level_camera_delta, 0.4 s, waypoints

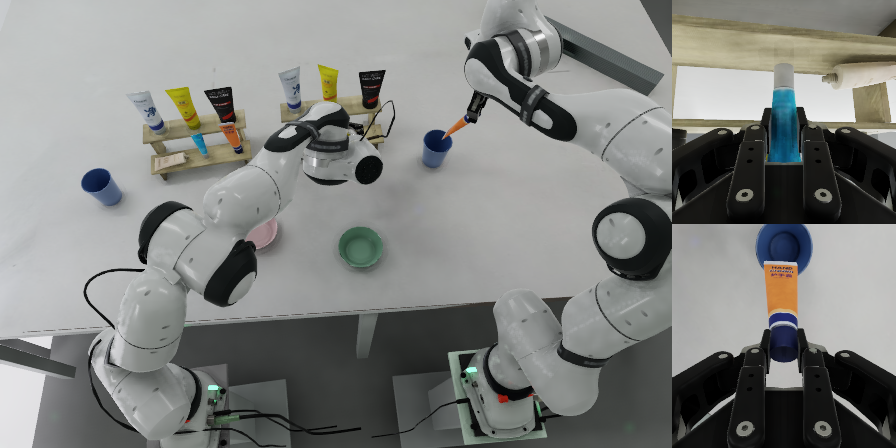R 333 897 753, 3 100 -2, 48 0 88, 25. L -28 1032 828, -25 55 80, -96 -1 -29, 23. Camera 1143, -2 89 45, 100 2 0

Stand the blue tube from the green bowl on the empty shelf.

R500500501499500500475 L508512504502501499478
